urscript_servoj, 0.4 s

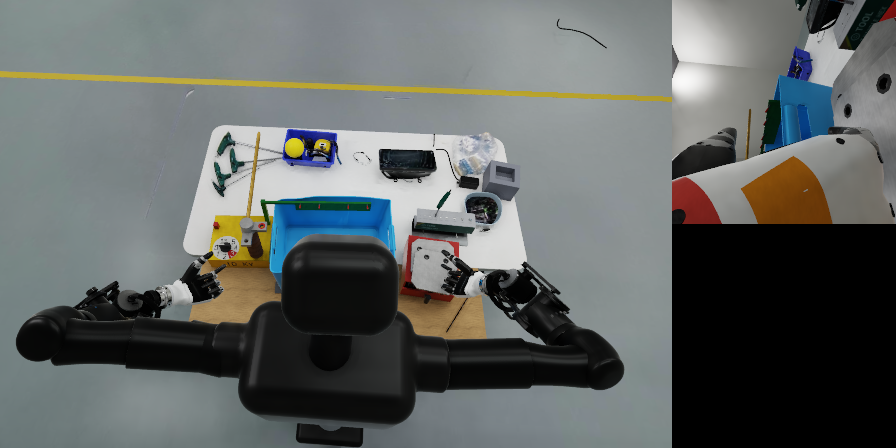R joints 17 -78 43 104 44 -21 -30, 350 -306 211, 84 52 -13, -5 -18 -98, 74, tips -41 108 189, -38 196 199, -47 126 145, -65 132 133, -87 137 128. L joints -34 97 3 -110 -56 -26 19, 277 319 272, 85 -50 15, 11 -10 -99, 89, tips 33 80 193, 34 197 203, 41 119 149, 61 124 139, 84 127 136. Camera -169 -10 1284, 50 2 -87, 6 -100 2
servoj([0.2948, -1.3675, 0.7519, 1.8222, 0.7661, -0.3585, -0.5213]) # right
rq_move(58) # right
set_thumb([-0.041, 0.108, 0.189]) # right
set_index([-0.038, 0.196, 0.199]) # right
set_middle([-0.047, 0.126, 0.145]) # right
set_ring([-0.065, 0.132, 0.133]) # right
set_little([-0.087, 0.137, 0.128]) # right
servoj([-0.5919, 1.6888, 0.0597, -1.9140, -0.9790, -0.4605, 0.3370]) # left
rq_move(27) # left
set_thumb([0.033, 0.080, 0.193]) # left
set_index([0.034, 0.197, 0.203]) # left
set_middle([0.041, 0.119, 0.149]) # left
set_ring([0.061, 0.124, 0.139]) # left
set_little([0.084, 0.127, 0.136]) # left

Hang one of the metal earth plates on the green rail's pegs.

servoj([0.1139, -1.5017, 0.6832, 1.8567, 0.9369, -0.1841, -0.3180]) # right
rq_move(111) # right
set_thumb([-0.041, 0.114, 0.188]) # right
set_index([-0.040, 0.190, 0.201]) # right
rq_move(15) # left
set_thumb([0.033, 0.081, 0.193]) # left
